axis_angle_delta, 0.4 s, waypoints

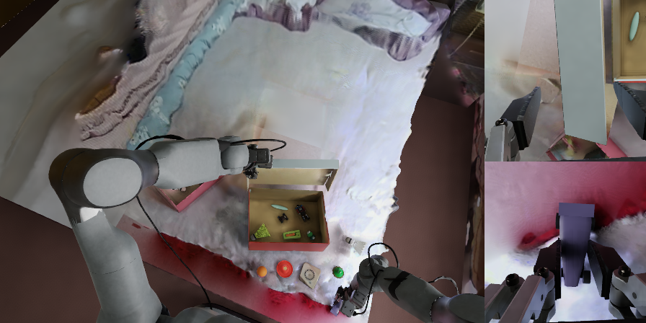R 269 -307 13, -30 7 -95, 21 98 0, 25. L 567 156 345, 44 -9 -89, -86 -33 -39, 65. Camera 120 29 1289, 41 17 -90, 38 -93 0

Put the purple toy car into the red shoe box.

right position: 0.2 -0.2 4.5; rotation: -0.05 0.06 -1.00 3.8; gripper: 0.9
left position: 0.0 0.0 0.0; rotation: 0.56 -0.50 -0.66 0.1; gripper: 6.4
